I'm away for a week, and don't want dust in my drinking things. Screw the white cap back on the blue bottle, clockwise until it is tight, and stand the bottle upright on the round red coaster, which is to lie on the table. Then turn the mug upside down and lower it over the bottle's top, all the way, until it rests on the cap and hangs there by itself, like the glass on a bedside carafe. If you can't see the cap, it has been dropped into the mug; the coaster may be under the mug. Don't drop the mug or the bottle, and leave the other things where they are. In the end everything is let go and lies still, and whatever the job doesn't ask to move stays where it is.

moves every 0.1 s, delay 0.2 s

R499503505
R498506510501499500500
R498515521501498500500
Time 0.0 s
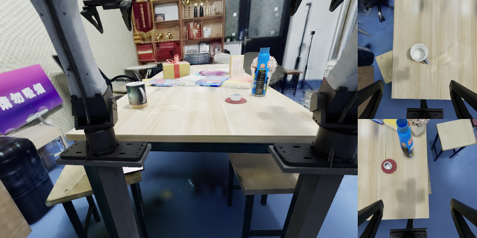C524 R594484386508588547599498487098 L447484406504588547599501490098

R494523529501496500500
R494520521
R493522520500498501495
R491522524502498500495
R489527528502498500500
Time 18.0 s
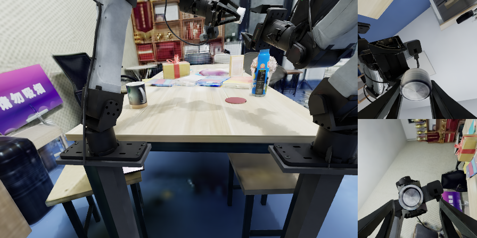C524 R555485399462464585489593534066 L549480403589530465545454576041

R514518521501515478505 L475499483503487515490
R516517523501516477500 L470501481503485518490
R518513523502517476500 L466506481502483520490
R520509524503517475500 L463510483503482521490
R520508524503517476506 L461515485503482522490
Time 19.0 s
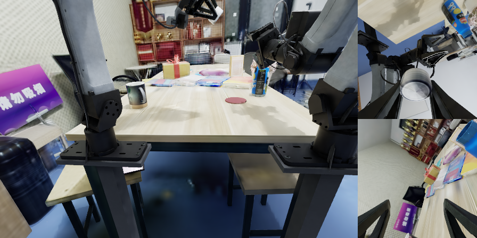C524 R564502411476484596545586525079 L526482389576565495536465587041

R517507517500511482506 L465512490504488514490
R518507517500511481506 L462514489504487516490
R517505516500510483500 L464516490503488515490
R519510517499510481500 L466514492503488514490
R521513518498511479500 L466515493503489514490
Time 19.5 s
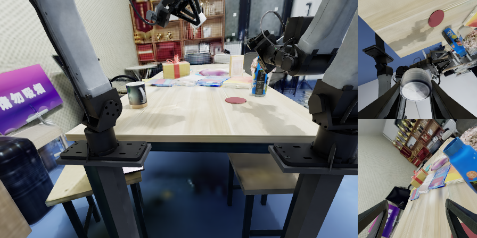C524 R569508415484492598565574517084 L512485383563577507529468590041

R523518519497512476505 L473513495502491512490
R523518518496512474505 L481511498502493509490
R524519517496511473505 L489509501501495506490
R525518517496511473500 L493509501499497505490
R525520516495510473500 L495508500499498504490
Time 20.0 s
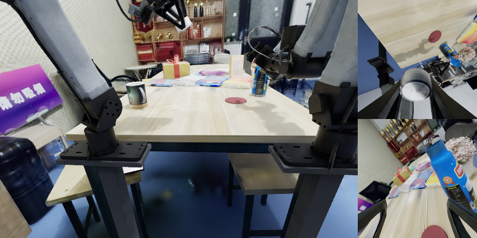C524 R575518420493502600583555504089 L503487380552583517524467591041

R525519515495509473500 L496507500499499503490
R519510512497507480500 L497507500499499503490
R517509510497506482506 L497506499498499503490
R516508510497505483506 L498505500
R517512510496506484500 L499503500
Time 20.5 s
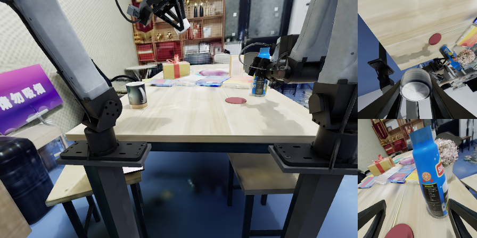C524 R582527423503512599596528494092 L502488380551585517523467592041

R515509508497505488500 L500503500
R513507508498504490500 L500502500
R513504508498504491500 L500502500
R512505508498504491500
R512504508499504492500
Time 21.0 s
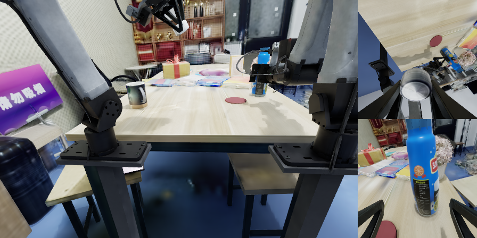C524 R585532424508516598599512490096 L501489380549585517523468592041

R511504507499504493500
R511503507499503494500
R511501507500503494500
R509500507500503496500
R507499506501503497500
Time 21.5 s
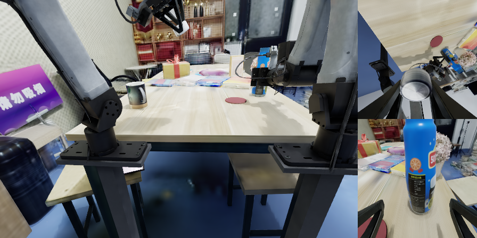C524 R587535425511519597599503488096 L501489380549586517523469592041

R507497506501502498500
R506497506
R506497506
R505497507
R505499505
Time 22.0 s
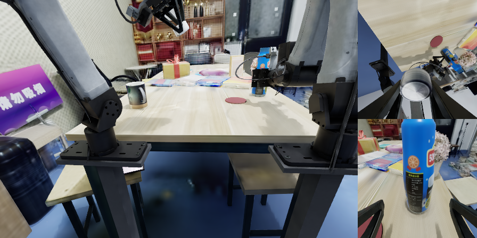C524 R588536425512520597599500487096 L501489380549586517523469592041

R503500502
R502500501
hold
hold
hold
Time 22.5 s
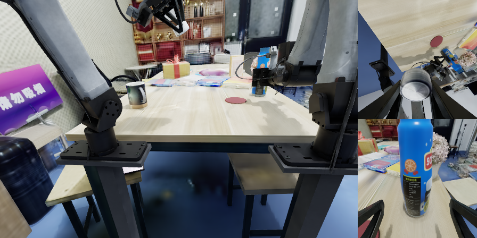C524 R589535426513519597599500486096 L501489380549586517523469592041

hold
R500500504
R501501507
R502503514
R503505520
R503505522
